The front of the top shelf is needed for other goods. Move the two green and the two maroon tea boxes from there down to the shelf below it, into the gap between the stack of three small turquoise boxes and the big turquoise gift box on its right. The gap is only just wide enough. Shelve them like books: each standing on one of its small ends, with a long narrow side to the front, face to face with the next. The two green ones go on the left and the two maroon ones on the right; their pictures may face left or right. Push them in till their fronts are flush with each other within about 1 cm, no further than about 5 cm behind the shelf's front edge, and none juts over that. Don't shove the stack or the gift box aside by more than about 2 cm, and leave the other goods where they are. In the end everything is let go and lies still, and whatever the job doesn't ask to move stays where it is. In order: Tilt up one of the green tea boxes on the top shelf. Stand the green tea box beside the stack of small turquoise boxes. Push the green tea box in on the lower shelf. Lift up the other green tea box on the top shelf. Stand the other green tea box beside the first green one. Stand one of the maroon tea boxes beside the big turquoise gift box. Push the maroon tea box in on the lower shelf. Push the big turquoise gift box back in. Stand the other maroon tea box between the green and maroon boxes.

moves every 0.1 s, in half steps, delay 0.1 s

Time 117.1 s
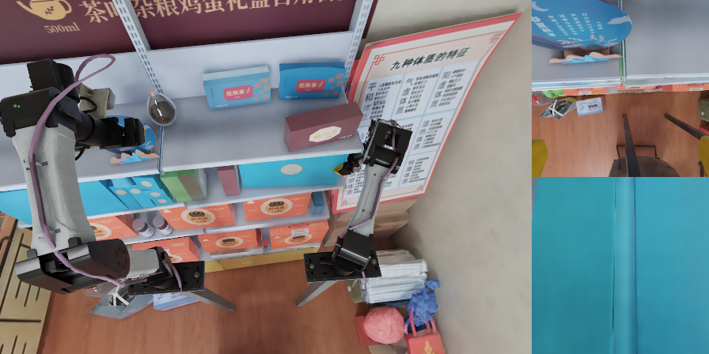C562 R563742392421561500501501400074 L412637347497590545600498509094

R489502462494484500490
R489502462493484502490
R489502462494484500490
R489502462494484500490
R490502464493484502490
R489502468493486502490
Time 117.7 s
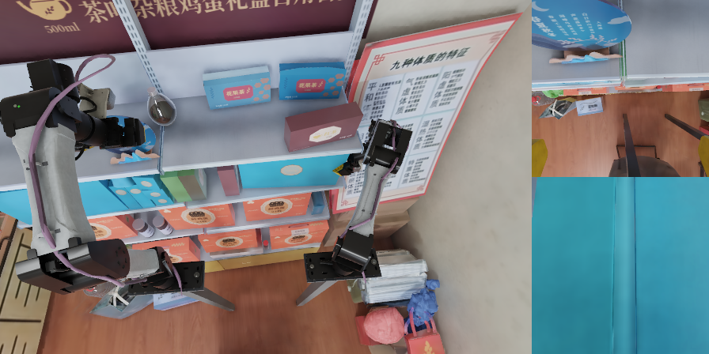C562 R563742391420560499503502400074 L412637347497590545600498509094

R492502473492490500490
R492502479490494502490
R495502485490498502490
R495502490492502500490
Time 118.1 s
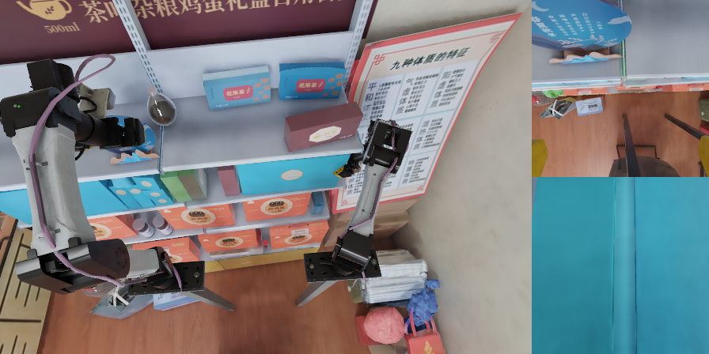C562 R562742388421561494509502400074 L412637347497590545600498509094

R498502496493504502490
R497502500496504502490
hold
hold
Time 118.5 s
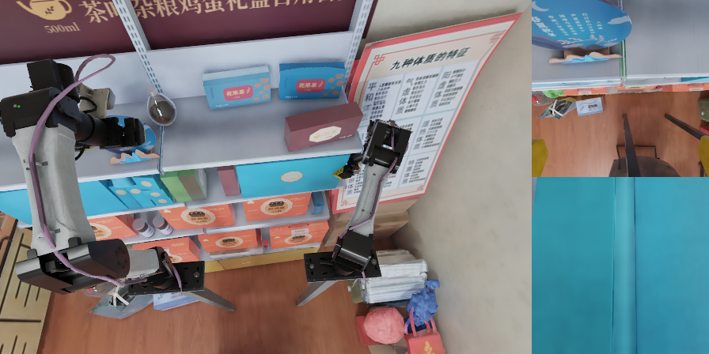C562 R562742387421561492510499400074 L412637347497590545600498509094

hold
R502500504
R502500504
R494500503
R487500505501504501490
R487500505
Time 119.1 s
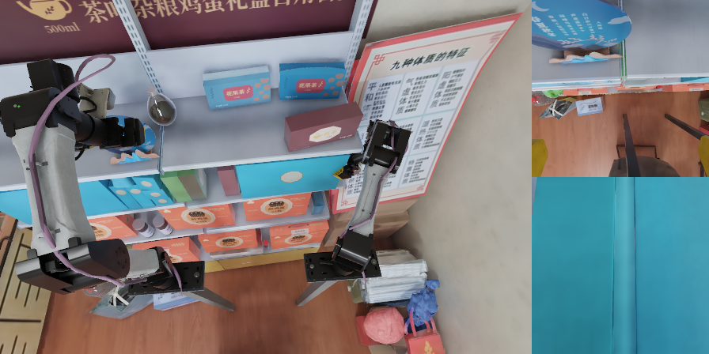C562 R562742386421561492509498400073 L412637347497590545600498509094

R487500505
R490500507
R490500507
R492500509
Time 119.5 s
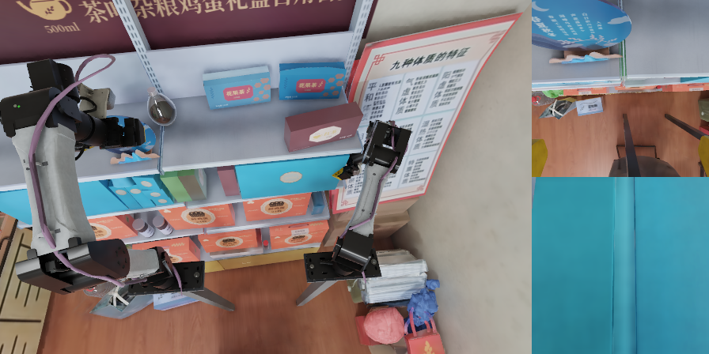C562 R561742386421560492509498400073 L412637347497590545600498509094

R492500509
R493500510
R493500510
R495500511
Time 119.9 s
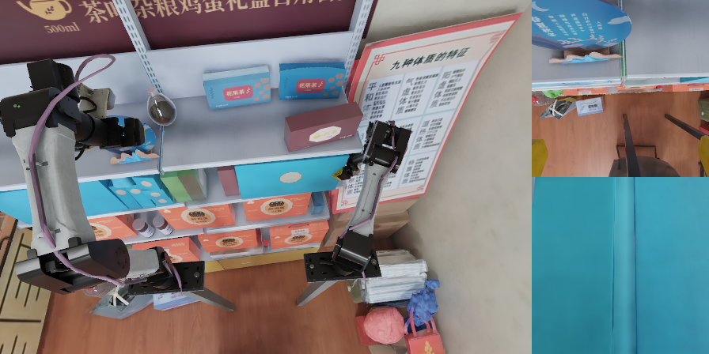C562 R561742385420560492509498400073 L412637347497590545600498509094

R496500513
R496500513
R498500511
R500500511
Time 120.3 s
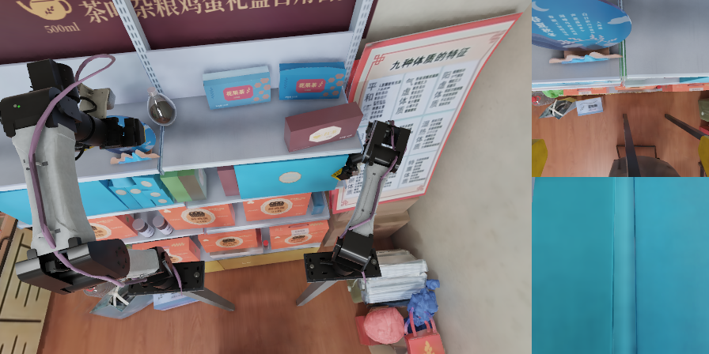C562 R560742385420560492509498400073 L412637347497590545600498509094

R500500511
R502500510
R502500510
R505500510
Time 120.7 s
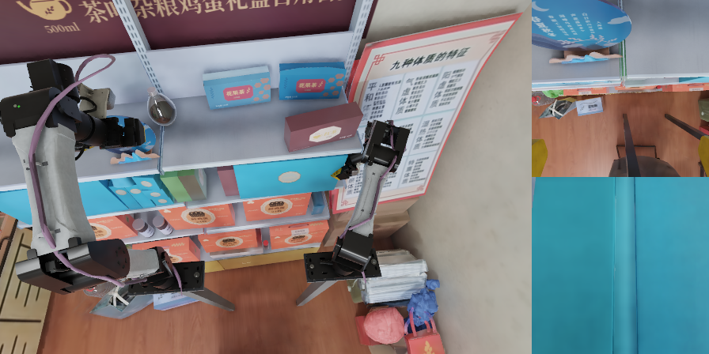C562 R560742386420560491509497400073 L412637347497590545600498509094

R505500510
R503500508
R503500508
R503500508
R503500508
R503500508503502500523
R503500508503502500523
R503500508503502500520
R511502502
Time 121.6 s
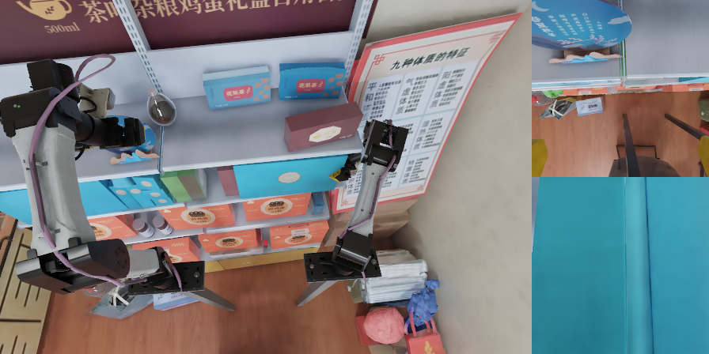C562 R558742387420560492508497400094 L412637347497590545600498509094

R513502501
R511502500
R524502495501498496500
R536504490500498492500
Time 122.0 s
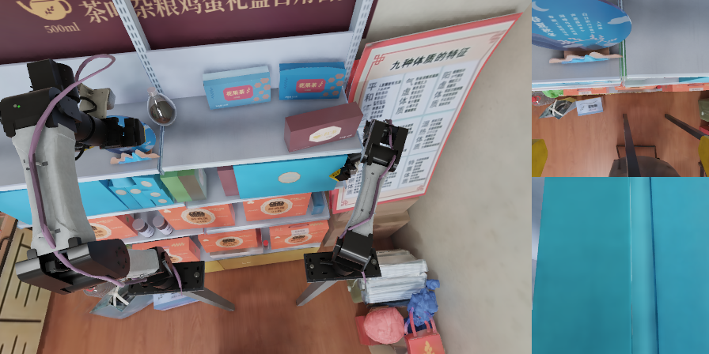C562 R558742387420560492507497400094 L412637347497590545600498509094

R548504493500496486500
R561506494499496480500
R566508494499496477500
R568512492499496475500
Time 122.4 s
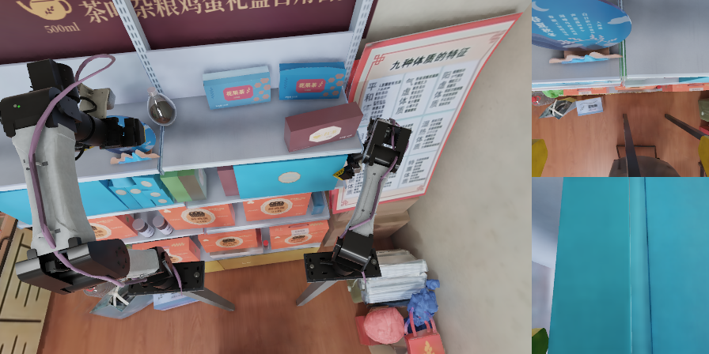C562 R563741388423563493508497400094 L412637347497590545600498509094

R566512491499496475500
R566512491498496473500
R565510492499496472500
R566508494499496472500
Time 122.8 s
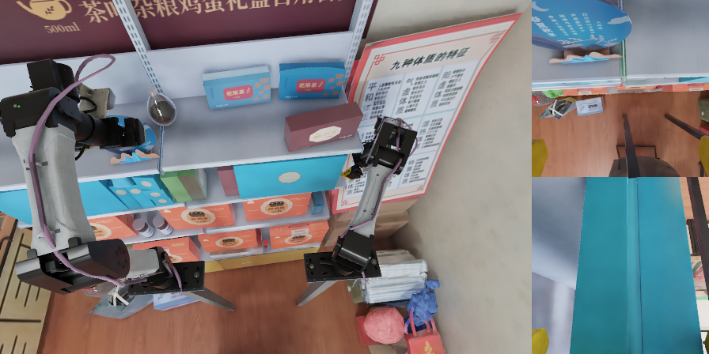C562 R570742388428569493507498400094 L412637347497590545600498509094

R567502467499488477500
R569494444502482483500
R558492444502482486500
R552484430504476490500
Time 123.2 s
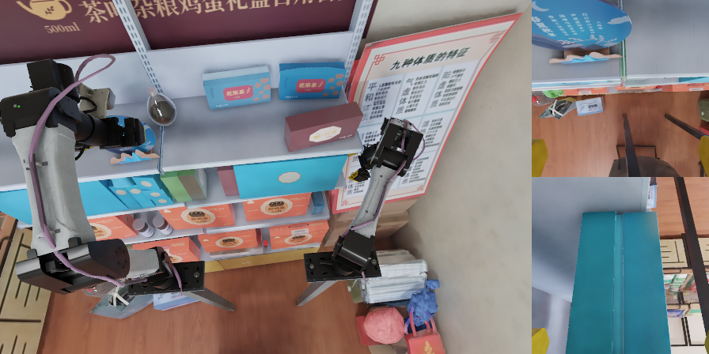C562 R578744384434574491510497401094 L412637347497590545600498509094

R549476428508472488500
R550472415510466490500
R543476436510472490500
R540476434511468491500
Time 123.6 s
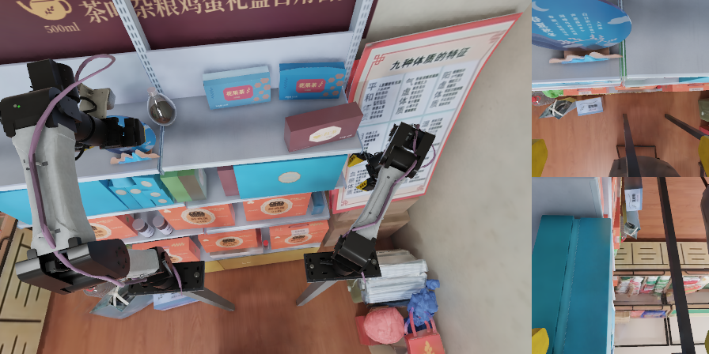C562 R583742373435575486519498402094 L412637347497590545600498509094

R530474424510462493500
R523468409508458494500
R517460406510454493500
R510456408511450494500
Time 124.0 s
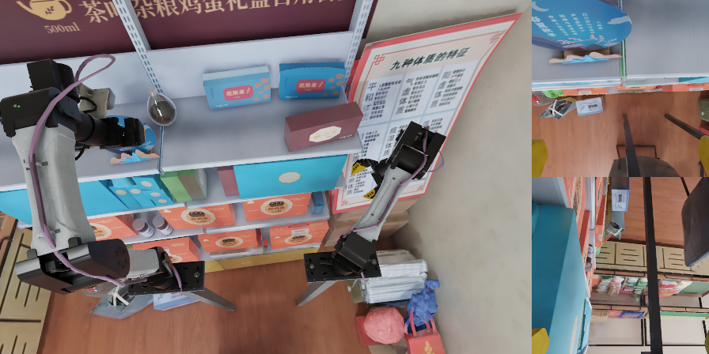C562 R584739362437575480532502405094 L412637347497590545600498509094

R507460422511454494500
R498460426510452495500
R492458424511450497500
R489460430508454497500
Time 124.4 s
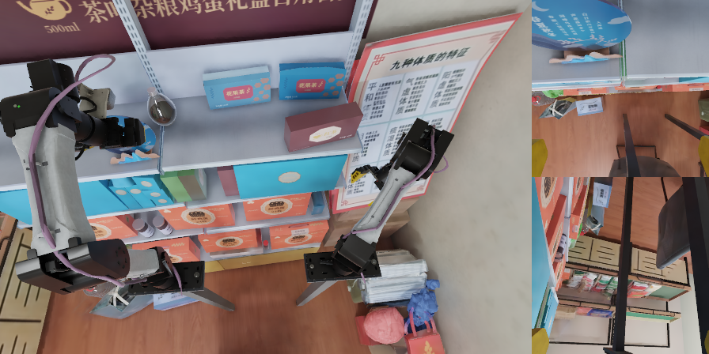C562 R583734351440575472549507413094 L412637347497590545600498509094

R484450427511450497500
R475444424511446497500
R462436421511440497500
R461434425513436498500
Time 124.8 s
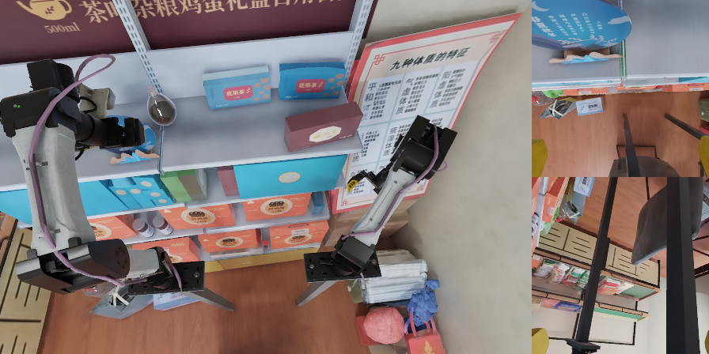C562 R577726340446576464566512425094 L412637347497590545600498509094

R463438435513436498500
R463440440513436498500
R463442449513438498500
R463442454511438500500
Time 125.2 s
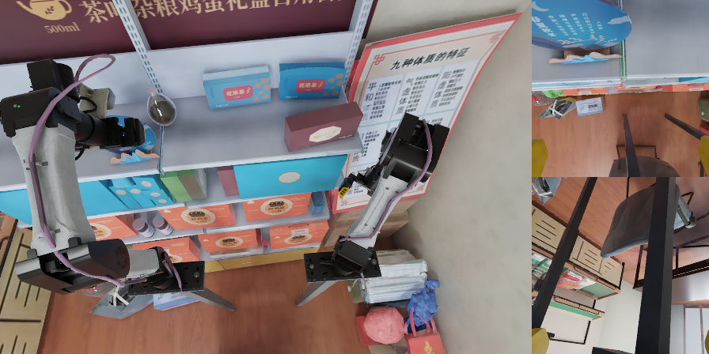C562 R569716332457579457584518449094 L412637347497590545600498509094

R462442462511440500500
R459442464508440500500
R455442466506440500500
R455442469506442500500
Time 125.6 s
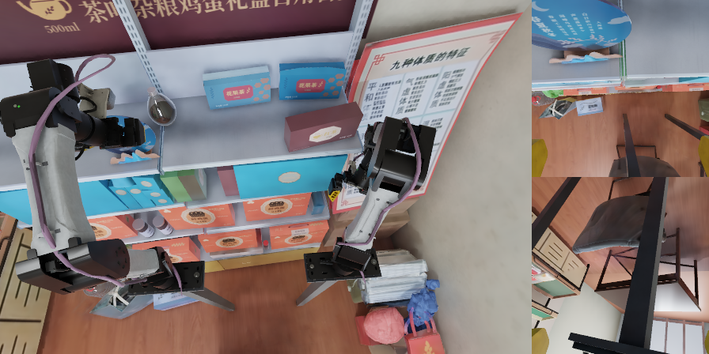C562 R562709331469584456594521473094 L412637347497590545600498509094

R455444472504444498500
R457444473504444498500
R458448477506444497500
R460448481506444497500
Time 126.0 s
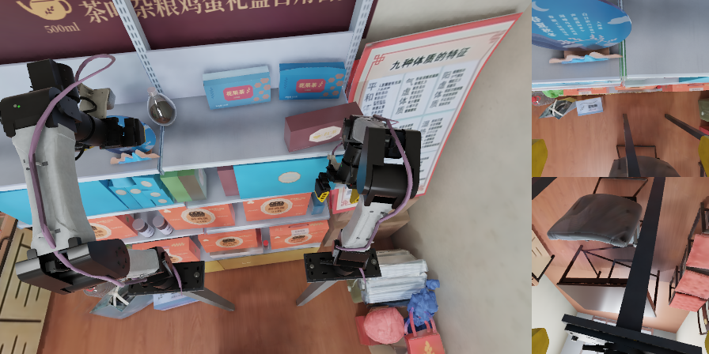C562 R552701330482588455597523507094 L412637347497590545600498509094

R462450491508446494500
R462450500510446495500
R462454503510446495500
R462456505508446494500
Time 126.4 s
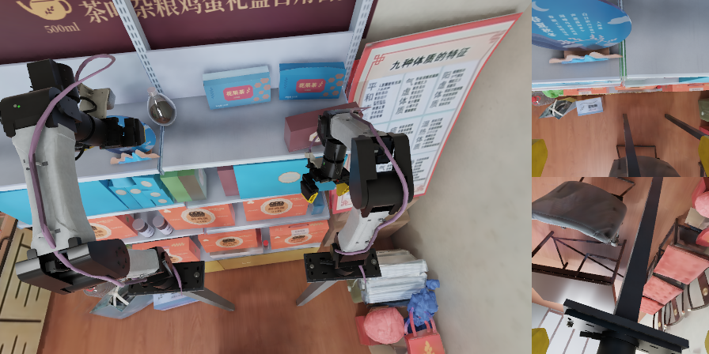C562 R542694331494590458591523535094 L412637347497590545600498509094

R461462510510444493500
R458466513508444491500
R457472517508444491500
R457478520504446490500
